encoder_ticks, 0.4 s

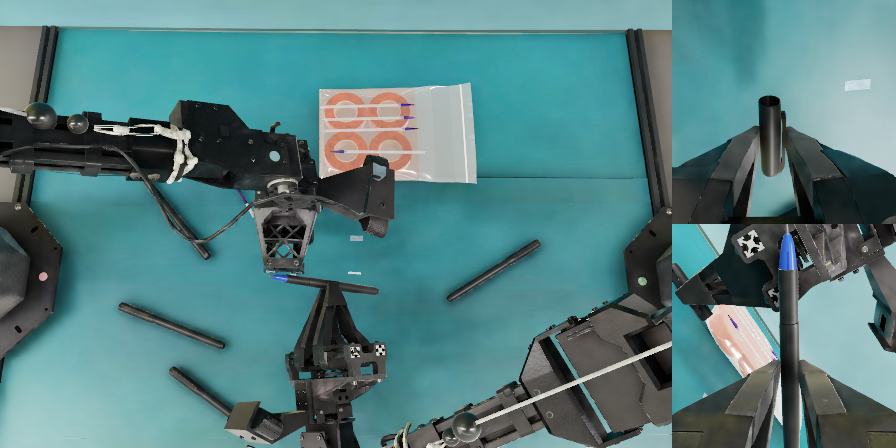R joints 28 54 -17 -80 109 67, -32 17 105, 99 9 8, -2 -49 87, 9. L joints 9 18 13 1 60 11, 67 68 53, 1 2 -100, -100 2 -1, 12. Camera -167 7 801, 30 0 -95, 1 -100 0
2364,2664,1849,1141,3292,2807,9,2156,2252,2194,2055,2733,2169,12

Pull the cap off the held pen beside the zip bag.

2364,2664,1849,1141,3292,2807,0,2167,2300,2221,2044,2647,2181,0
